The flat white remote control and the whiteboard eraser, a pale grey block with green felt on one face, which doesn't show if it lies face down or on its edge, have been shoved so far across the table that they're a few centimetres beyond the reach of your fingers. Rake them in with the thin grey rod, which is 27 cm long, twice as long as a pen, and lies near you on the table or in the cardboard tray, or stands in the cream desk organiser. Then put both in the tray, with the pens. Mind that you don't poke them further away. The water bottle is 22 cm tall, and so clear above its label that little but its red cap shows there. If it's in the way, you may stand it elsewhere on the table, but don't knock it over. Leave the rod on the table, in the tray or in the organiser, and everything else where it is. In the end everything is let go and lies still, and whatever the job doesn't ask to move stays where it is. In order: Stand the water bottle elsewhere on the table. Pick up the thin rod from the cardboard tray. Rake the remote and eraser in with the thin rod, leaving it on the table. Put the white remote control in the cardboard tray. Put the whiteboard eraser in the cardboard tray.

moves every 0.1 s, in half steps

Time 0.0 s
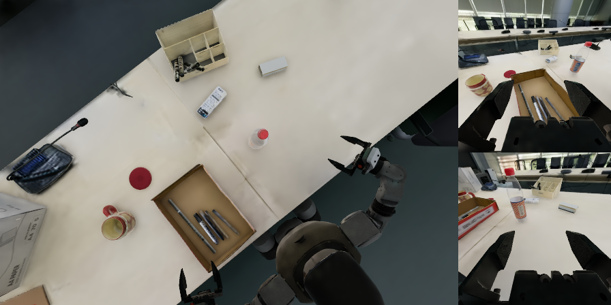C587 R585689267418528549552503585083e618693204 L476667184475526593596497527082e514686133

R482506502 L485520514494494501460
R463512504502500501500 L469540527490490500460
R431522506506498502500 L448574547481480504468
R408528507508498503500 L437596561473474504487
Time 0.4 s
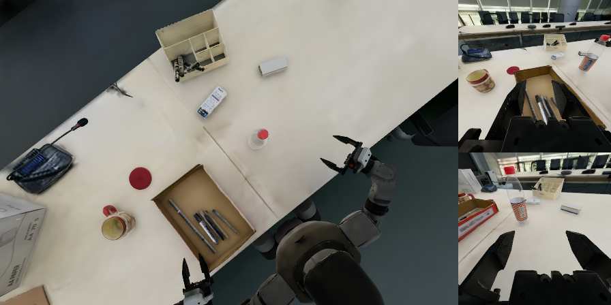C587 R578692268417526550552503585083e614695204 L470675190468532589594499535039e513689136

R390528502509498501500 L437614571468470505500
R383526497509496501500 L439620572463468504500
R378522491511496502500 L447624570462464503500
R375520487511496505500 L452626566459462503500
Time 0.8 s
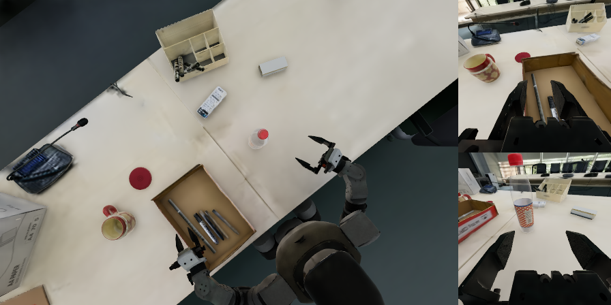C587 R559698268417523551553502585083e605700203 L459696202450548572585509552037e510695145

R384512488510498507500 L462618552458464498500
R393508490510496507500 L469604542459470496500
R419504495508496506500 L480576522469478496500
R436502497505496503500 L486554510478484497500
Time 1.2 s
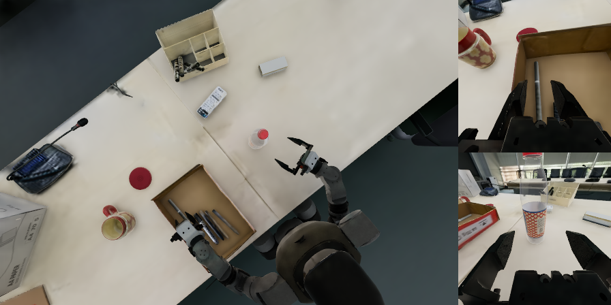C587 R543701268417519552553500585083e597703203 L454714209442564551576518563037e507698156

R461496500505496503500 L491524503488492499500e492498509
R478492497 L492502504e492494502
R488492497 L499492509
R489488495 L500490510
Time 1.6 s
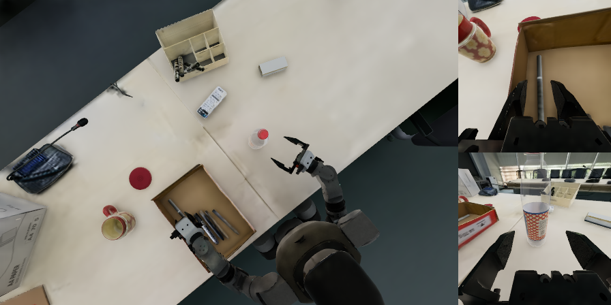C587 R541701269417519552553500585083e596703203 L453717208441567546574520565037e506698157

R489488495 L499488509504502505500
R489488495 L499486509504502505500
R491490496 L500488507
R494492498 L501492506
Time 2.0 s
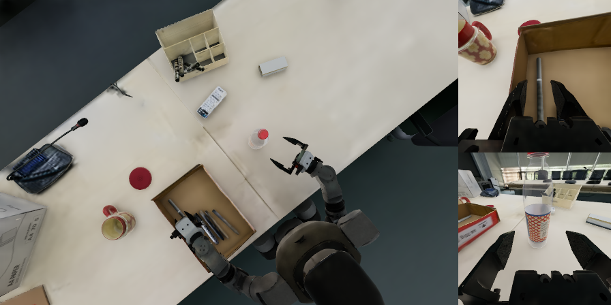C587 R540700268416517551552499585083e595703203 L453716209441565547574521564037e506698157

R498494499 L501496503
hold
hold
hold
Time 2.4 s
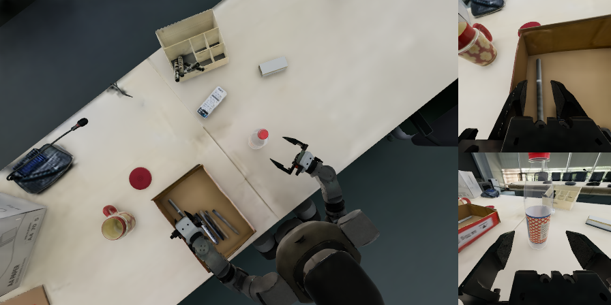C587 R540700268416516551552499585083e595703204 L453716209440565547574521564037e506698157

hold
R491502506 L499512502497500498500
R480502511 L498522503493498493500
R468506519502500501500 L496534502490496490500
R460512523 L494540501486496488500
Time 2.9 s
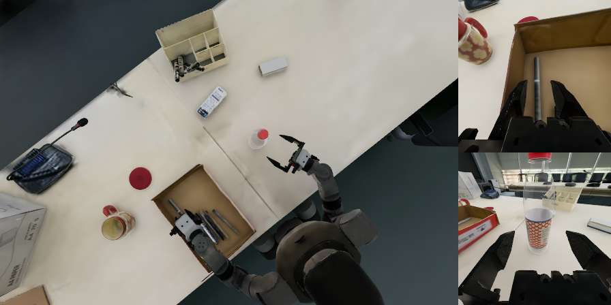C587 R536699270416515552552499585083e593704207 L453719210443569545574520564037e505698159

R455512527 L494544498486496488500
R454510529 L491542499486494488500
R456510525 L489534495488494492500
R457508524 L491528496489496495500
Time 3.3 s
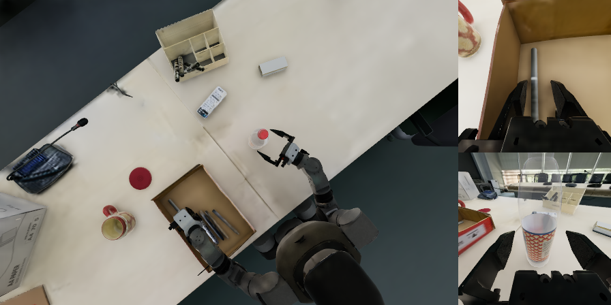C587 R528701275416515552552498585083e588705212 L452726211447575539574519564037e503698162

R466508518500498500500 L493518495492498497500
R473506515 L492506497
R484504509 L495502497
R492500504 L496500495
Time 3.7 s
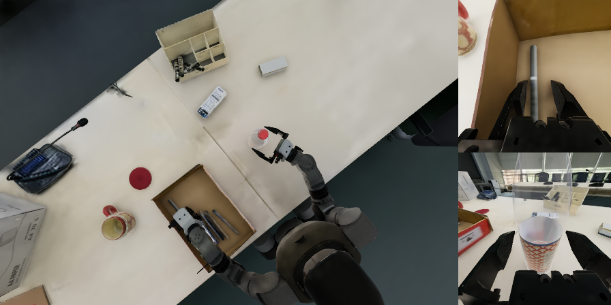C587 R524702278415515551552499586083e585705215 L452727211448576538575519564037e503697162

R496498502 L496500495
R497496501 L496500495
R497496501 L496500495
R497496501 L498502496
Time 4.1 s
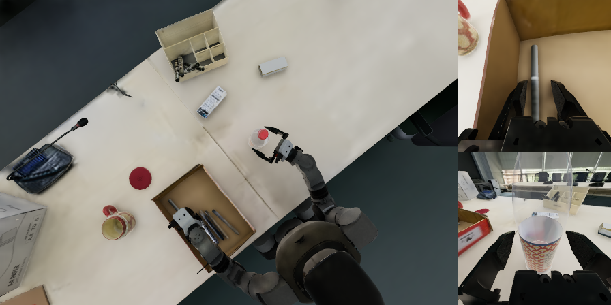C587 R524702278415515551552499586083e585705215 L452727211447576537574520564037e503697162

R497496501
hold
hold
hold
hold
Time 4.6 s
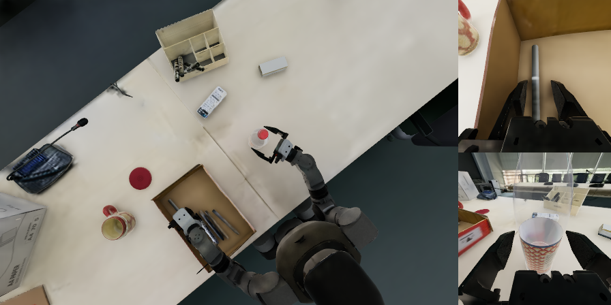C587 R524701278415515551551498586083e585705215 L451727211447576537574520564037e503697162

R500500500500500500460
R500502500500502500460
R500500500500500500460
R498500499499500502460
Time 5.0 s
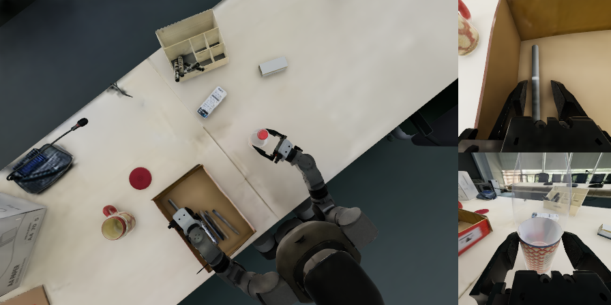C587 R524701278415515551552498586064e585705215 L451727211447576537574520564037e503697162

R500502500499500502460
R500502500500500500460
R498488499500502500490
R499474497 L500504500
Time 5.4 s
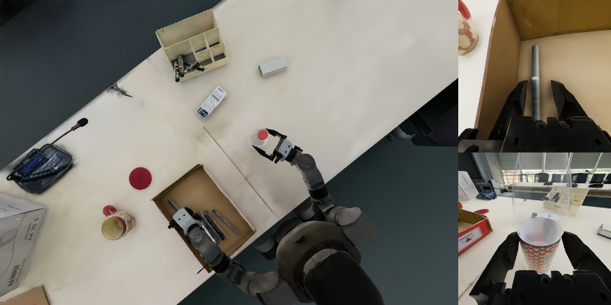C587 R524701278416516552552498585064e585705216 L451727211447576537574520564037e503697162

R519458511500510500490 L500506500
R539446524502516504490 L500506500
R572458544503522502490 L503508499
R594478557502526501490 L504510498
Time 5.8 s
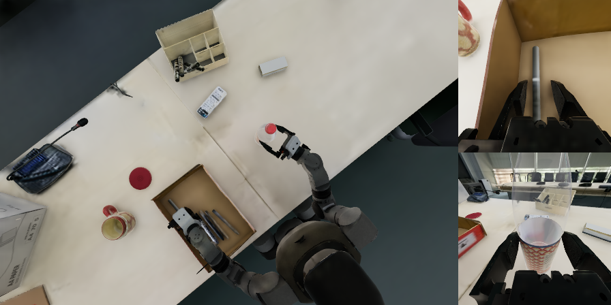C587 R532696283421517560560498580064e585704217 L451727211446576538574520564037e503697162

R602488560503528502490 L504510498
R606492558502528504490 L504510498
R611492554503528502490 L504510498
R613492551503526502490 L507510497
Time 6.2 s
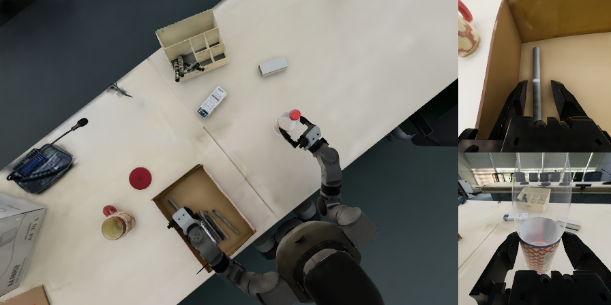C587 R550696293433517572573499568064e590704219 L450727211446575538574521564037e503697162

R615492545503526502490 L507510497
R617490541503528502490 L507508497
R619490535504528501490 L507510497
R621490532504528501490 L507508497
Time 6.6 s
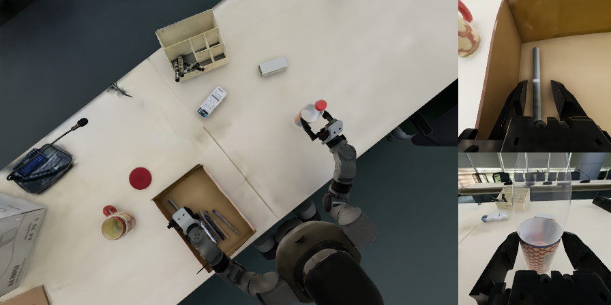C587 R570696299445517582583499556064e594703220 L450727211446575538574521564037e503697162

R624490527504528501490 L506508499
R625488523504528501490 L506508499
R627488517504528501490 L507508497
R627486512504526501490 L507508497e496496492
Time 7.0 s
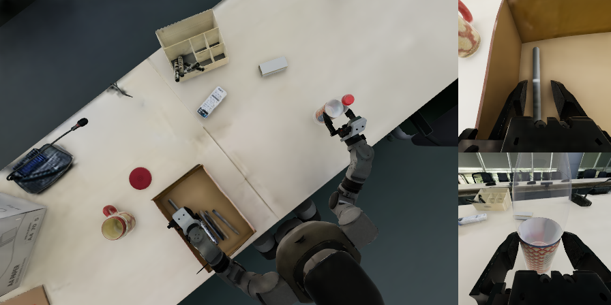C587 R590696303459517590591499541064e600702220 L450727211446575538574521564037e503697162

R628486508506526499490 L506508499e496496492
R630484504506526499490 L508508498
R631488500506528499490 L508508498
R630488497506528499490 L507508500
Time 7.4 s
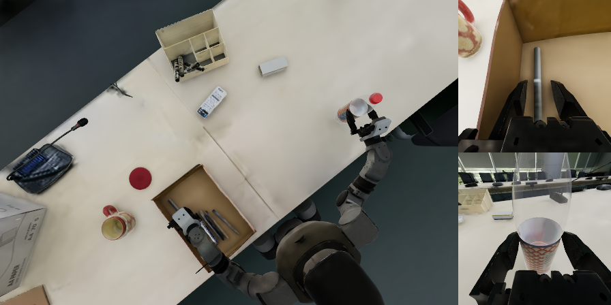C587 R612697304474517595596499527064e605700221 L450727211445575537573522564037e502697162

R611500494506524499490 L506508499
R592508493506522499490 L506508499
R559514495506516499490 L506506499
R536510498505512496490 L506506499
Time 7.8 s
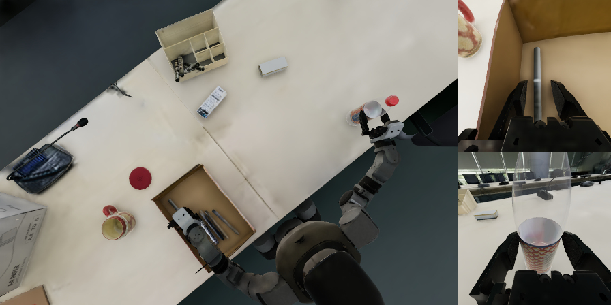C587 R624701303484517597599501516064e607699220 L450727211445575537573522564036e502697161

R520506499506508495490 L506506499
R513506499505508496490 L506506499
R513504499502506497490 L506506499
R511502498 L506506499
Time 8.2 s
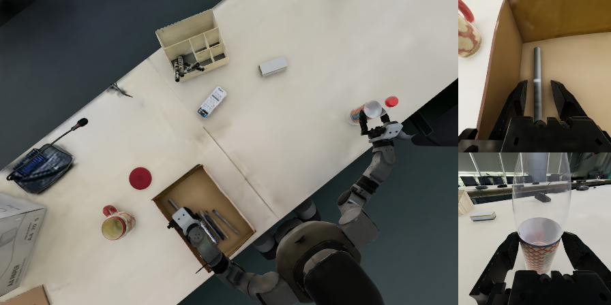C587 R624701304486513598599499514064e606700220 L450727211445575537573522564036e502697161

R512504496 L506506499
R512504496 L506506499
R512504496 L506506499
R512504496 L506506499
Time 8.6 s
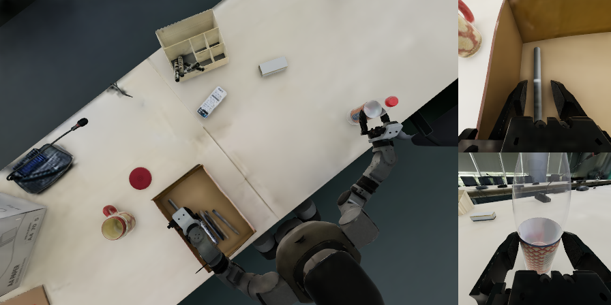C587 R624701304486513598599499514064e606700220 L450727211445575537573522564036e502697161

R512502496 L506506499
R509502497 L506508499
R508502498 L506506499
R507502497 L506506499
R504502498 L506506499
L506506499
L506506499
L506506499
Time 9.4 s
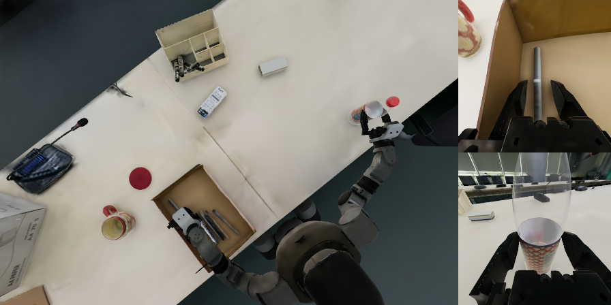C587 R625701304487514598599498513064e606700220 L450727211445575537573522564036e502697161

R500502500499500502520 L506506499499500497464
R500502500499500502520 L506506499499500497464
R498500499500498500516 L502504497498498499478
R493488503504496501500 L501502496498498499489
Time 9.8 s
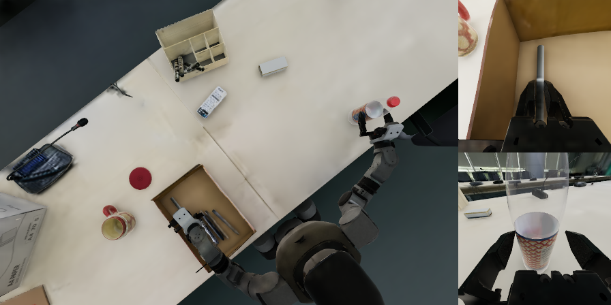C587 R627703303489517598599498511081e606700220 L451728211447576538574520564012e502697162

R492488504 L501502496498500499489
R495490504 L501502496500500500489
R495492504 L501502496
R499492484 L498484499
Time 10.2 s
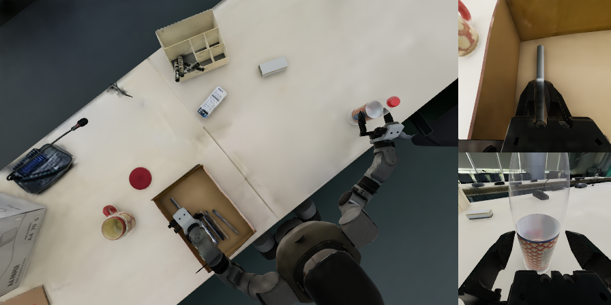C587 R626702303488516598599498512081e606700219 L451728211446576537574521564012e502697161

R502492465504500498500 L496466502501500503490
R508492435 L502444508507506507490
R512498416 L505422521517510514490
R511478413 L502408540526516518490
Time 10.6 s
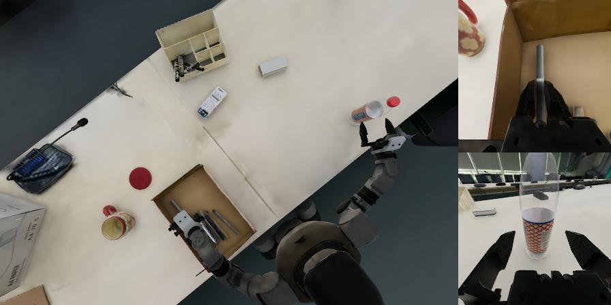C587 R627701292488515598599498512081e605701211 L453722210446575538575521563012e501696161

R511462417 L502408550526518518490
R477462438499490497500 L483416564529514515490
R444472454498482496500 L468420575532510510490
R397490478495470494500 L452424584535504502490
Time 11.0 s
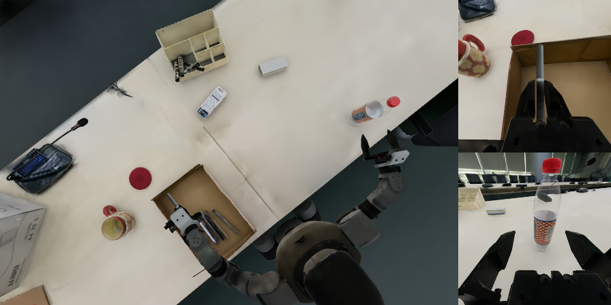C587 R622695282481514597598495520081e604701202 L450711219446567551578516561012e498693165

R366504490491462492500 L448424590536498498490
R350512511490458490500 L458430597533494494490
R349514525491458489500 L469440598533492491490e479466573
R346516530492458490500 L482446594528488490490e491468574
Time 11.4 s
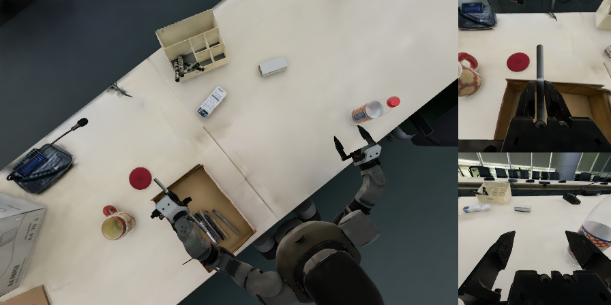C587 R595695284457519589589492545081e601702203 L443702234447562558574501567012e494688178

R346518530493460488500 L491444598530488489490
R343520516495462489500 L504438604531486487490
R343522506496464488500 L503436599530484489490
R342520486498464489500 L511436600528480490490
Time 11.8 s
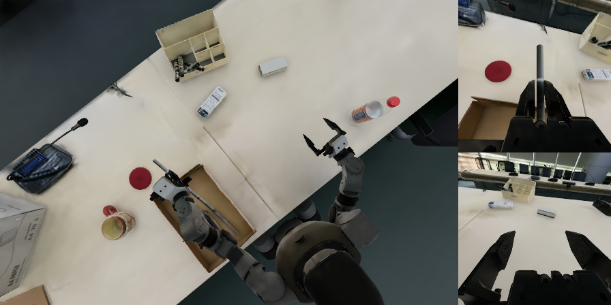C587 R568697287439523576575487564081e598703210 L446697251450560563568483571012e496683193

R341518474500464490500 L515440598527478492490
R345514454501464491500 L532450602527476492490
R347512444504464491500 L542458604526476494490
R353510428504466491500 L553460599527474496490
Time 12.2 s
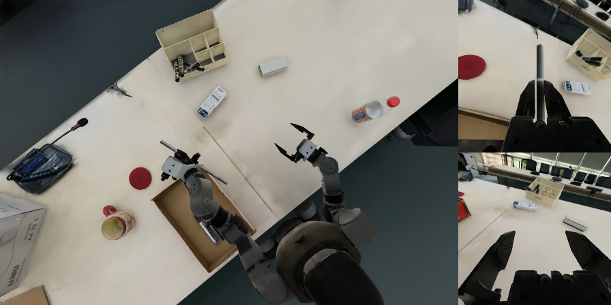C587 R542699279426525562559481578081e592704213 L455695269448559562557469576012e505679205

R354506419507466490500 L558460596527472496490
R360508418506470487500 L566458584525472495490
R362506425509472487500 L567456572522474496490
R398508457506484487500 L546456546516484499490
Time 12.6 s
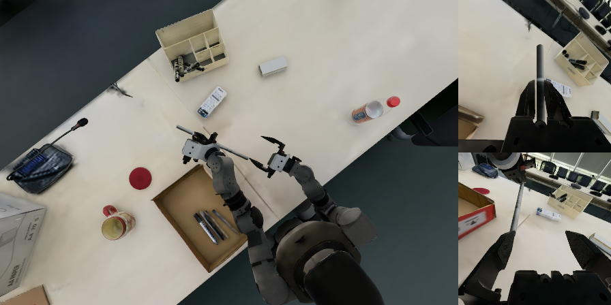C587 R519700267417527549543473586081e586705215 L469696282445559560544459580012e514675212

R433510488505494489500 L514456522511488502490
R464510507504500491500 L498454511508494506490
R475508512502502494500 L500452514508498506490
R484502506 L500450514510500507490
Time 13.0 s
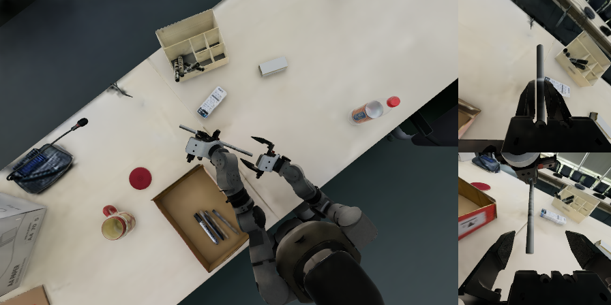C587 R513701268419531549541469586081e581704218 L471696282445561557540460582012e515673213

R489500502 L498452513512500508490
R492498497 L494452513513498509490
R492496497 L495452514513498509490
R491494496 L497454515512498508490
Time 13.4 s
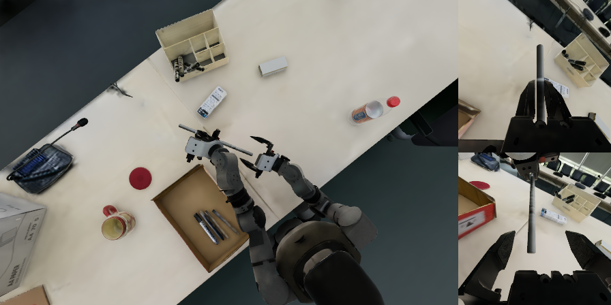C587 R513702268419531549541469586081e581704219 L470694283444560557540459582012e515672214

R492494497 L498462511510500507490
R494496498 L500476507507500505490
R497498498 L499486504
L501496503
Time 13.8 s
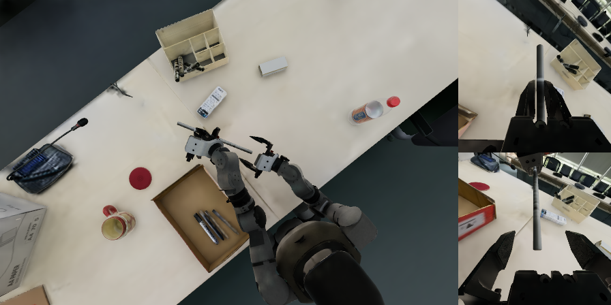C587 R512701268419531550541469586081e580704219 L470691284442556559540457581012e516672214

hold
hold
hold
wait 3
R500500500500500500460
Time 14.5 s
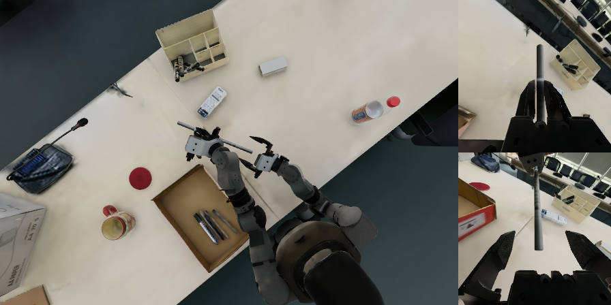C587 R512701268419531550541469586075e580704219 L470690284442556559541457580012e516671214

R500500500500500500460
R500500500500500500460
R500500500500500500460
R500500500500500500463
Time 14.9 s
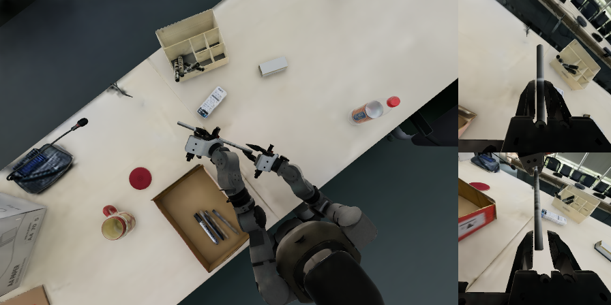C587 R512701268419531549541469586016e580704219 L470690284442556559541457580012e515671214

R500500500500500500479
R501500503500500500489
R501500503500500500489
R500500500500500500489
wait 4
L500502500500500500540
L500502500500500500540
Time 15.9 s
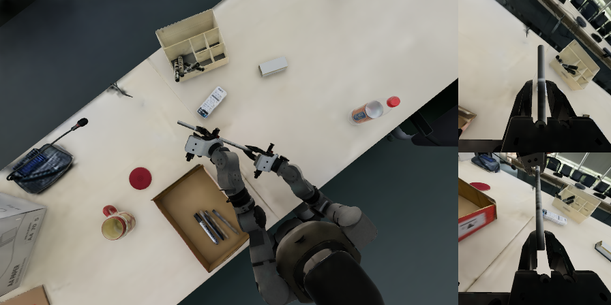C587 R512701268419531549541469586011e580704219 L470690284442556560541456580030e515671214

L500502500500500500540
L500502500500500500540
L500502500500500500528
L500500500500500500514
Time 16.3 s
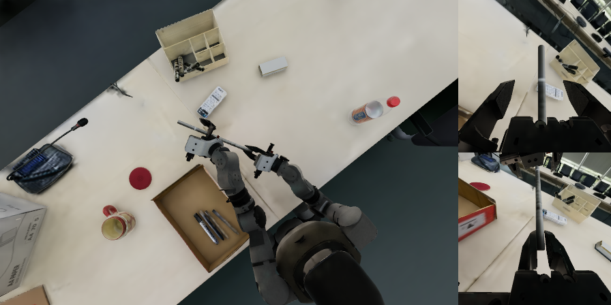C587 R512701268419531549541469586011e580704219 L470690284442556560541456580080e515671214

hold
hold
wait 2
L502496497
L505490496500502500500
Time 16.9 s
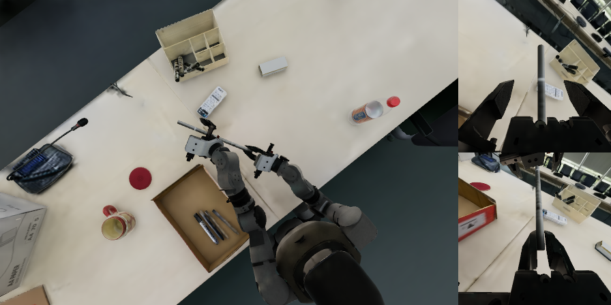C587 R512701268419531549541470586011e580704219 L470690284442556560541457580081e516672214

R500500510505498496490 L511472484499506502500
R502502521512498493490 L517458475497510501500
R504504551527494482490 L513452460498514503500
R506504577537492474490 L507456451499518509500
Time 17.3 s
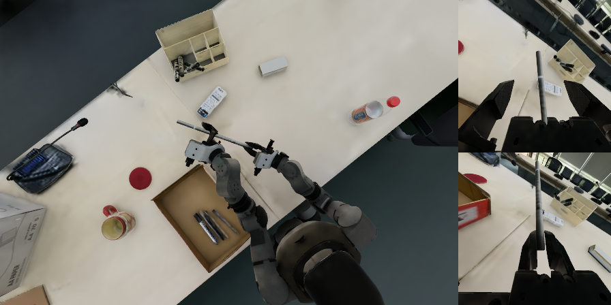C587 R512702273419531550535458583011e582703224 L471684279445556561545459579081e516675212

R508500595544490467490 L489480434500526517500
R510498599545490466490 L474496424505532525500
R516490601546490461490 L465510410507538532500
R522482602546490461490 L474512407510544536500
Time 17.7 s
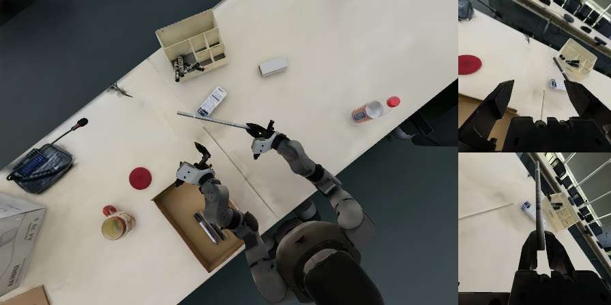C587 R514701290423535553516430569011e585696238 L464686262447548570562466571081e510686202

R526474600545490458490 L490510401509544533500
R526470596542490456490 L502504397508542530500
R529462592541492455490 L519498399506538523500
R531458589539494454490 L524496398505534521500
